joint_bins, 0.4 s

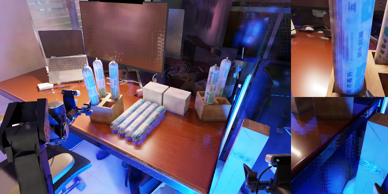R joints 1 1 0 -11 -1 -1, 240 -295 85, 97 4 -25, 4 -100 -1, 88. L joints 19 114 60 52 29 0, 541 397 145, 98 -18 -7, -18 -98 1, 72. Camera -127 79 588, 85 2 -53, 2 -100 -1

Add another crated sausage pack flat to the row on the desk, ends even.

128 128 128 128 128 128 255 128 130 129 129 126 126 210
